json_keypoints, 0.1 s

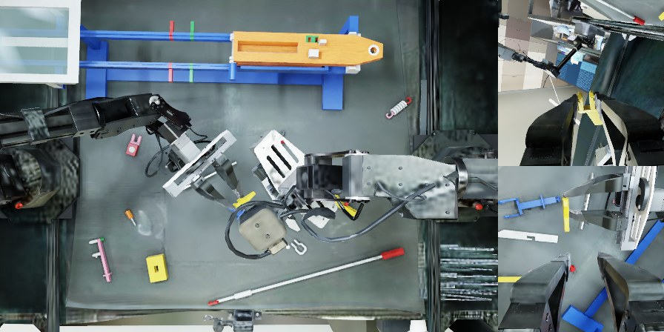R -2 -39 244, -5 44 -90, 74 62 26, 27. L -41 13 171, -73 -65 -21, 68 -67 -29, 17. Camera 10 -13 839, 2 0 -100, 0 -100 0
{"right": {"points": [4.0, -92.0, 351.7, -19.1, -53.9, 237.9, 15.6, -24.7, 250.3]}, "left": {"points": [47.1, 90.3, 197.0, -28.4, 0.5, 165.9, -53.2, 25.1, 176.6]}}

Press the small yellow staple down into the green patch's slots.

{"right": {"points": [-8.3, -83.1, 354.4, -33.7, -48.9, 240.0, 0.4, -19.9, 250.3]}, "left": {"points": [47.1, 90.4, 197.0, -34.0, 6.1, 168.3, -47.6, 19.6, 174.2]}}
